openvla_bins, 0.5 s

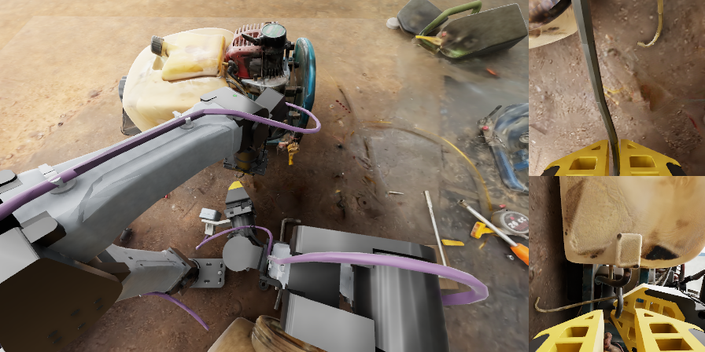R -72 30 464, -23 -88 42, -9 -42 -91, 16. L -51 -26 482, -11 21 97, 97 26 5, 3. Camera 557, 0 -39 -92

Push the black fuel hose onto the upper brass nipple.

128 128 128 128 128 128 38 128 128 128 128 128 128 0
